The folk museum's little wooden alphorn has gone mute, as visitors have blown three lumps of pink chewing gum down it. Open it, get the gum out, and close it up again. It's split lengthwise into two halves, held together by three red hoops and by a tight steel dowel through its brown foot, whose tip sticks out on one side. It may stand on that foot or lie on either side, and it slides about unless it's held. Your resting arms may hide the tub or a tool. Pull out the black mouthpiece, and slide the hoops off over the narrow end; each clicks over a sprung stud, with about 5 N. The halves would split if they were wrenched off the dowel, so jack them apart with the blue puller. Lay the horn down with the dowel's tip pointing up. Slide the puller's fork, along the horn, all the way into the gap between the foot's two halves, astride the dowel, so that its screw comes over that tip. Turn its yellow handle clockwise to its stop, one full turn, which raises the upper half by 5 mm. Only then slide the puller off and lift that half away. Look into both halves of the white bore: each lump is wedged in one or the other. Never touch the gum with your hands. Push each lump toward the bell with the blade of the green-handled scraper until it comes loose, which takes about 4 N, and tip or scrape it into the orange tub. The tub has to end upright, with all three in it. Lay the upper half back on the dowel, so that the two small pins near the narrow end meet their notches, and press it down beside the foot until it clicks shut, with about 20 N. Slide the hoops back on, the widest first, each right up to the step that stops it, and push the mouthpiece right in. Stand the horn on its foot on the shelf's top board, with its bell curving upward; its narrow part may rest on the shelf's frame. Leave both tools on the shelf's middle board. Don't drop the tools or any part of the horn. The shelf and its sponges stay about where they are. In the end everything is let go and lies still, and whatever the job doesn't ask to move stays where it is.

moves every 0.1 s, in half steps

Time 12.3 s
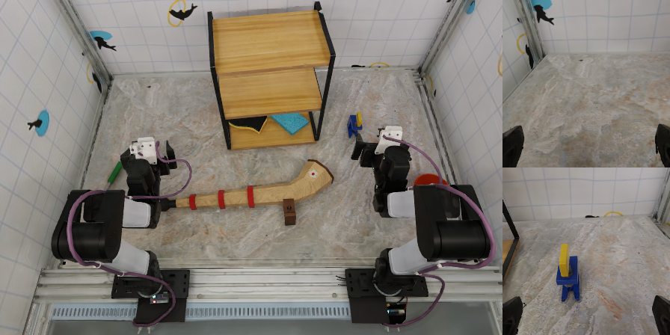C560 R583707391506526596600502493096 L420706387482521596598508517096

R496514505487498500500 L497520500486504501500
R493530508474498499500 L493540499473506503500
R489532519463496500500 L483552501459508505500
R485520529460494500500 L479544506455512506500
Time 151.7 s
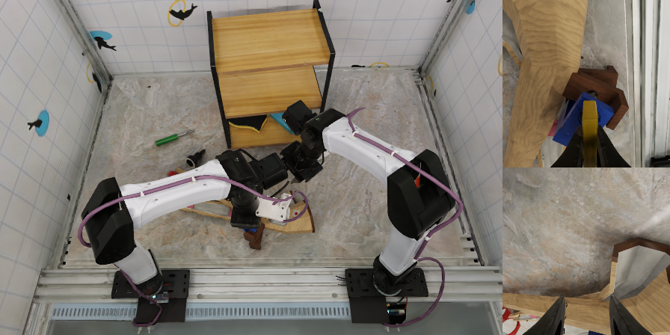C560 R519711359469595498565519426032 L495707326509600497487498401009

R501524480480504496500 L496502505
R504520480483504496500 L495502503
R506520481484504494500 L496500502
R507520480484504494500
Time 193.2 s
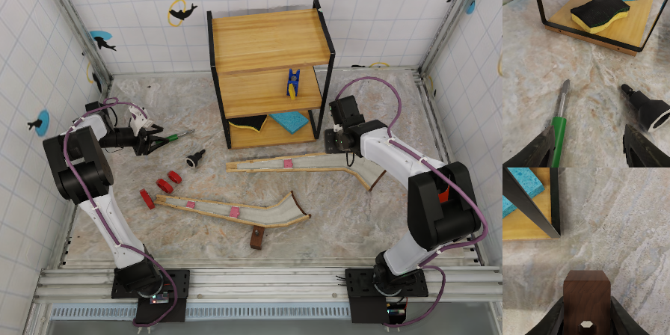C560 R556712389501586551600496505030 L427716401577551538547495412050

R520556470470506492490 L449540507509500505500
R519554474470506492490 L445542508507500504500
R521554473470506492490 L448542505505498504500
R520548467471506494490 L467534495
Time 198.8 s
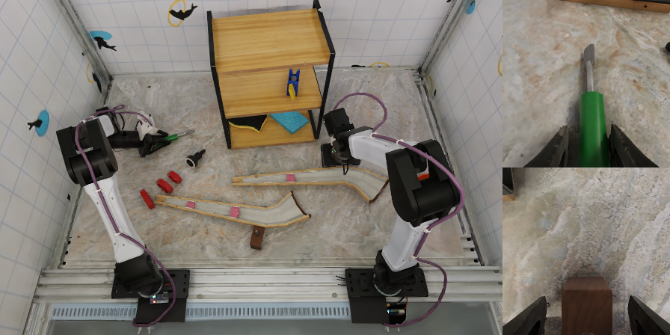C560 R559732386509592537599489502060 L425734409580550534538501408031

L498504499
L498504499
R500484482496500499500 L498504499499500502478
R500466469493502499500 L498504499499500502478
R490442457494504500500 L498504499500500503490
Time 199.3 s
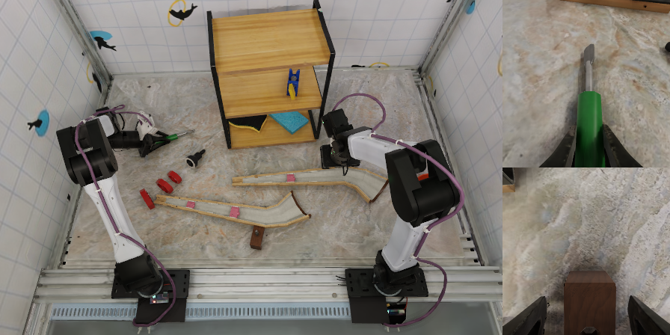C560 R559732384510593535599489503060 L425734409580550534538501408018

R478416455499508502500 L497504500500500503491
R475412465505510504500 L497504500500500503491
R464416469509512505500 L497494497499500502491
R455424467510516506500 L500482494497500500490
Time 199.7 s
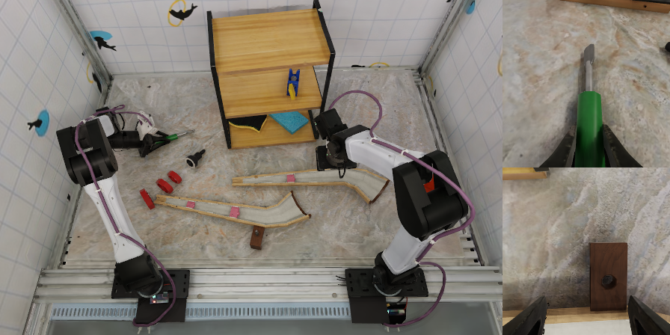C560 R553724378510593535599489501060 L425734409580550534538501408018

R451428465512518505500 L500474494
R443432462512518508500 L500466494
R444436460512518508500 L498454496
R444442457512518508500 L497446500499498502490
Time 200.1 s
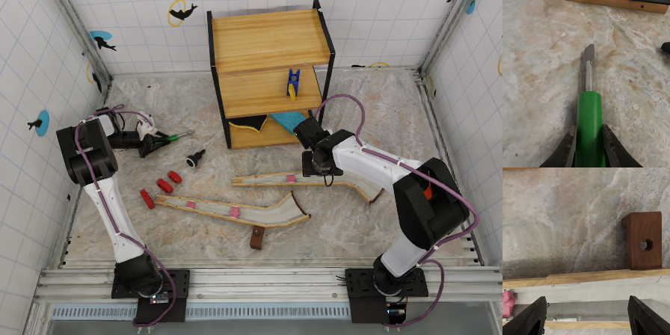C560 R542719371510593537600490498060 L425734408580551532538499407018

R444446455512518508500 L509440489500502506490
R444450452512518510500 L520436480502504510490
R446452449512518510500 L529432469502506513490
R448452447512518510500 L543422456504510514490
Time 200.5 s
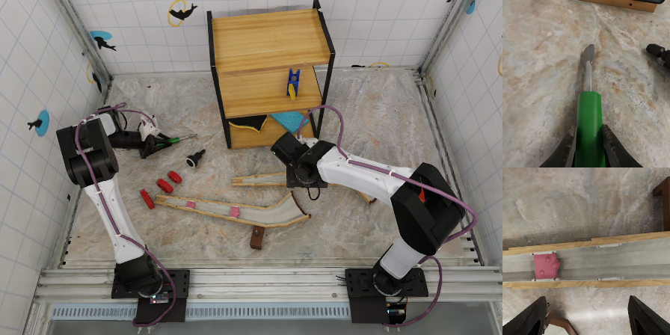C560 R531717362509592539600492495060 L428732405578556528536498407018

R446452449512518510500 L550418448503512515490
R448454450512516510500 L555416442503512515490
R451460447512516510500 L553420438503512515490
R455466445511516509500 L552424434502512513490
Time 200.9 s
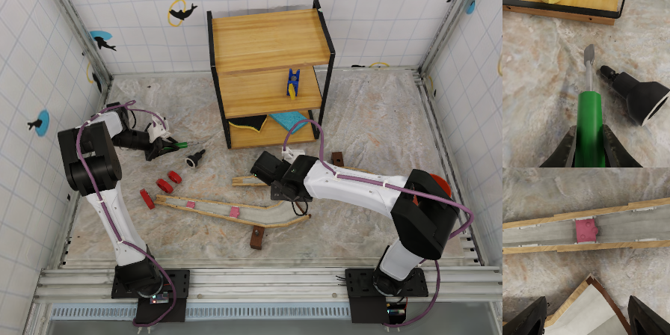C560 R520715352506590542600497493060 L436725395574564521528499404018

R453470444509516508500 L549428431502510513490
R473474467506516505500 L533440452502506507490
R475480465505514504500 L533442449502506507490
R475486458506514502500 L534444442501506508490
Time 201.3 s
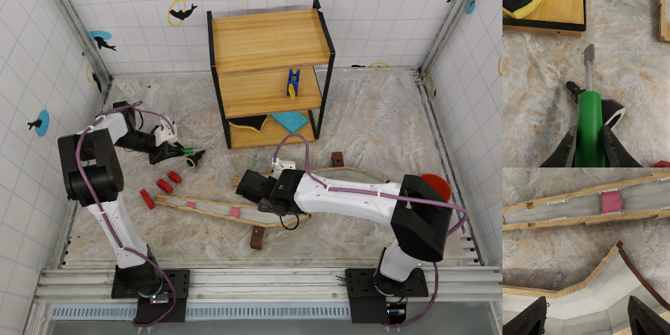C560 R512713344503589545599502489060 L442721387571568516522500403018

R463486447506514502500 L544440424498508511490
R471486460506510502500 L534442445502506507490
R476488461506512502500 L533442444502504507490
R477490456506512502500 L530450434499504507490
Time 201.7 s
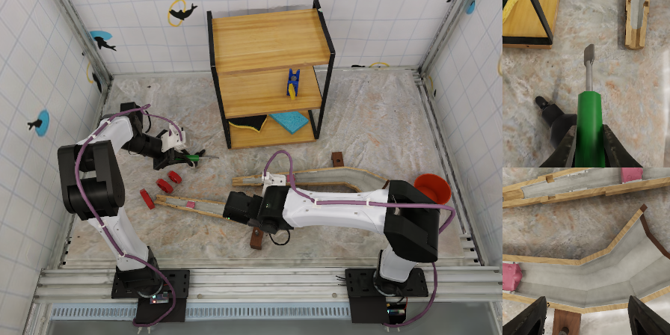C560 R505713335501589546599505488060 L448716378567573511516501401018

R465490446507512504500 L536450418497506510490
R475490458506510502500 L531450439499504507490
R480494459506510500500 L529452438499502507490
R482498456506510500500 L527458431496502507490
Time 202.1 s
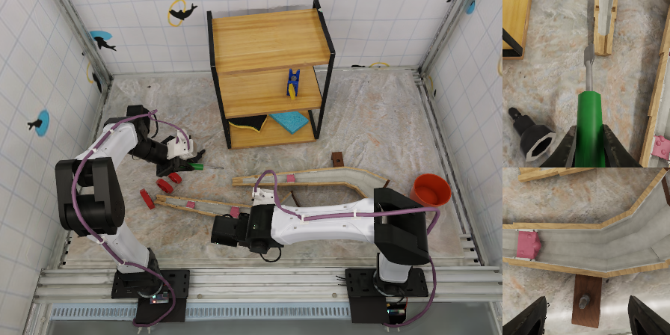C560 R498714326499588548599509487060 L453712369563577507510501401018

R474502444507508498500 L533456412495504509490
R485500456507506498500 L525458434498500506490
R492498467505506497500 L523458436499500504490
R498496477505506497500 L523464436498500506490
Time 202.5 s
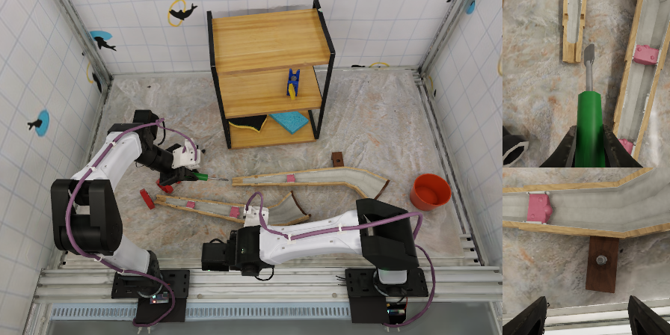C560 R493717317497587549599510488060 L457709359559581503505500400018

R497498479507504495500 L526466430498502506490
R498498477505502494500 L523464436499500504490
R503496484505502494500 L513470454
R507490498505504494500 L511474462500496500490
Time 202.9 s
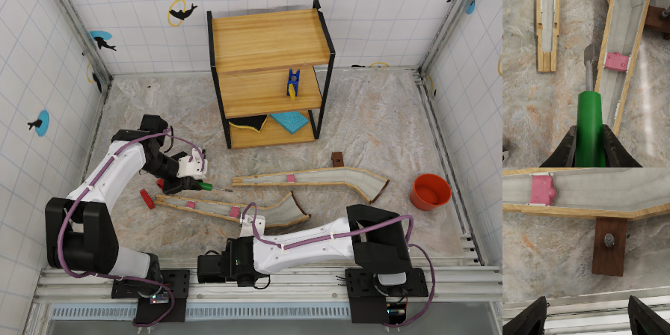C560 R491719313497587549599510488060 L460706351556583501501500400018

R512486505505504494500 L510476467501498498490
R512486508505502494500 L512474468
R512486508504502493500 L513474469503500497490
R513486506504502493500 L512474471
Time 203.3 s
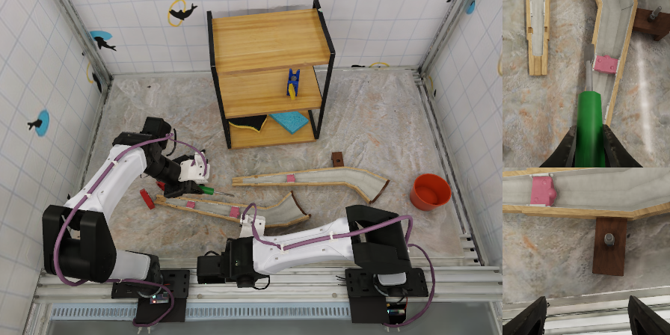C560 R491719313497587550599511487060 L462705347555583499498500400018

R513486506504502493500 L511476472503498497490
R512490505502502494500 L509476474504498498490
R510494503 L509476474
R507498504 L507478480
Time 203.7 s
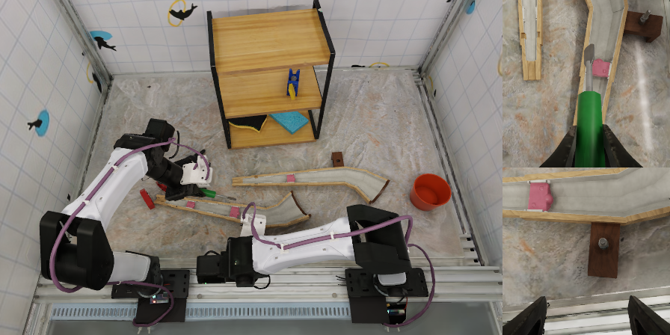C560 R492717313500586551599508487060 L463704345554584499496501400018

R503498503 L505480485501496496490
L502482489501496496490
L503482490502496494490
L502482491502496494490
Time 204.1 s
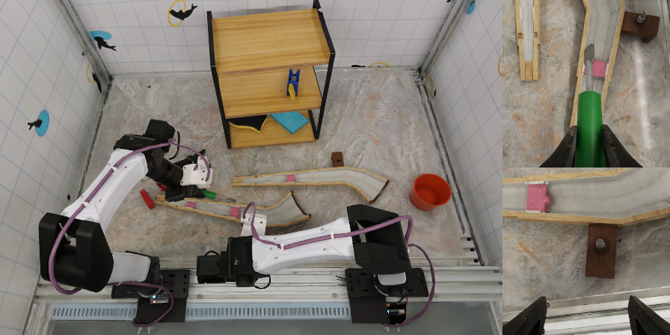C560 R493717314500586551599508487060 L463704344554584499496501400018

L504482493502496494490
L504484493502496494490
L502488494501496496490
L504494495
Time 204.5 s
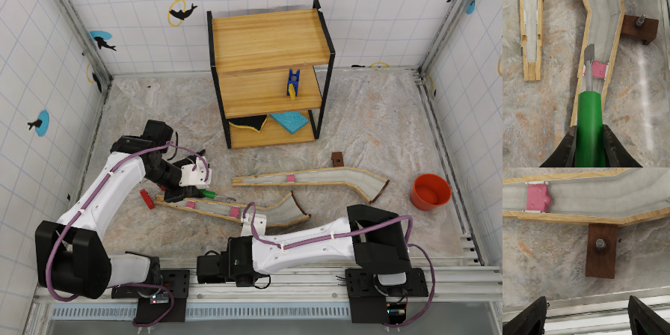C560 R493717314500586551599508487060 L463702344554584501498503400018

L504498498
L504498498
L504498501
L504498501
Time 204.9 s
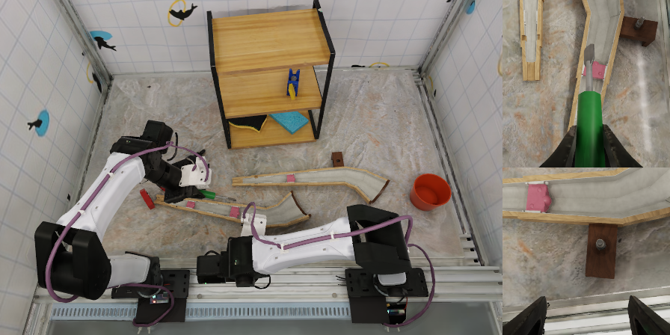C560 R493717314500586551599508487060 L463702343555584501499502400018

hold
hold
hold
hold
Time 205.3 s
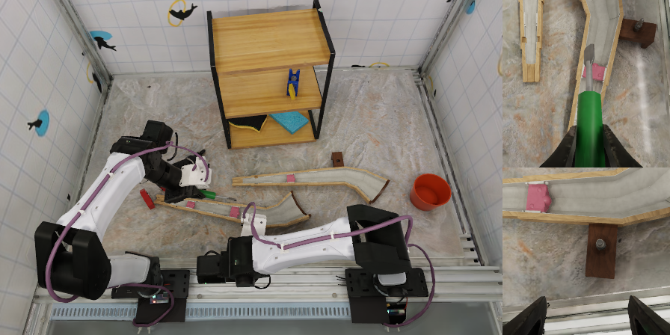C560 R493717314500586551599508487060 L464702343556583501498502400018

hold
R504516511500504494500
R512530523501506490500
R517554536500512482500
R523568546498516477500
R520562541500514479500
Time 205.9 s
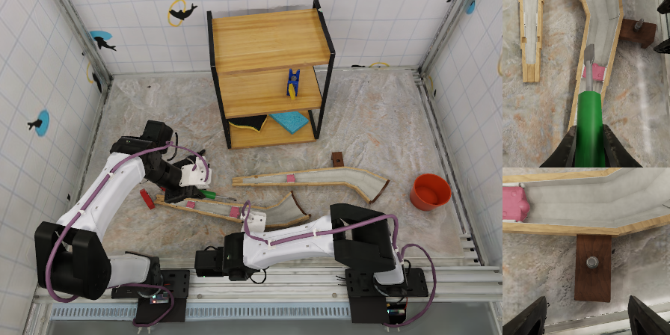C560 R495725319511586551598498481060 L464702343556583501498502400018

R515548531500510484500
R504522517500504494500
R501508508
R498504506
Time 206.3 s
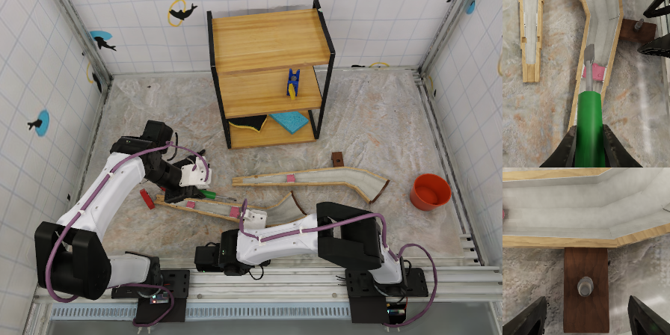C560 R497729321517585550597493478060 L464702343556583501498502400018

R498504506
R498504506
R498504506
R499502504500502500481
R500502503501500498481
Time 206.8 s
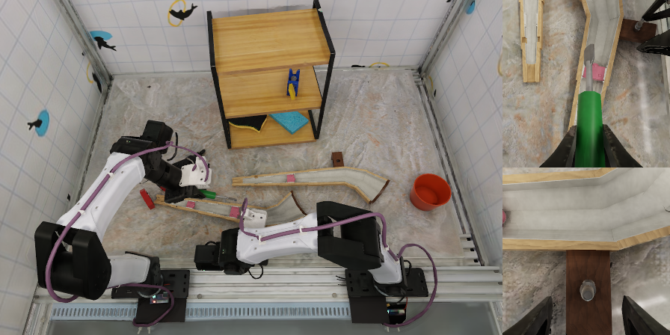C560 R496729321517585550597494478051 L464702343556583501498502400018

R502502501501500498490
hold
hold
hold
R502502501498500499475
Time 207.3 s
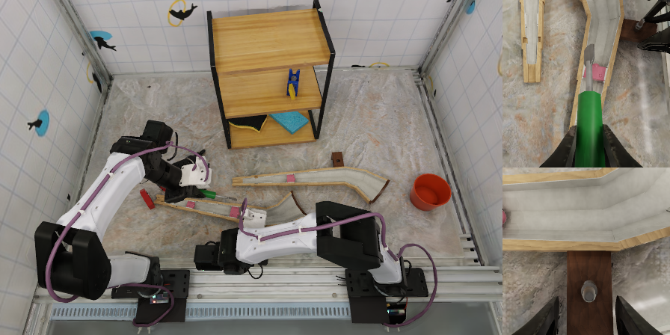C560 R496729321517585550597494478035 L464702343556583501498502400018

R500502500498500499475
R500500500500500500487
R500500500500500500487
R501500498500500500487
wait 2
R510500498
R517498496
R531494492
R545492491500498500490
